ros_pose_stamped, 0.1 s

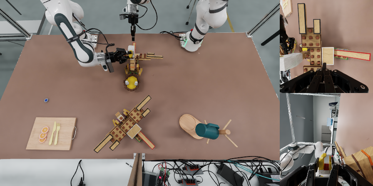R 285 -53 261, -19 98 -4, 9 -2 -100, 39. L 95 -38 215, 55 -5 -83, -83 5 -56, 0. Camera 827 28 939, -34 -2 -94, 0 100 -2
right_pose: {position: {x: 0.2850, y: -0.0529, z: 0.2607}, orientation: {x: -0.713, y: -0.099, z: 0.034, w: 0.694}}
right_gripper: {position: 0.0395}
left_pose: {position: {x: 0.0951, y: -0.0383, z: 0.2151}, orientation: {x: -0.656, y: 0.696, z: -0.217, w: 0.194}}
left_gripper: {position: 0.0000}

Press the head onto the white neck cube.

right_pose: {position: {x: 0.2938, y: -0.0477, z: 0.2543}, orientation: {x: -0.711, y: -0.102, z: 0.030, w: 0.695}}
right_gripper: {position: 0.0001}
left_pose: {position: {x: 0.0950, y: -0.0383, z: 0.2149}, orientation: {x: -0.657, y: 0.696, z: -0.216, w: 0.194}}
left_gripper: {position: 0.0001}
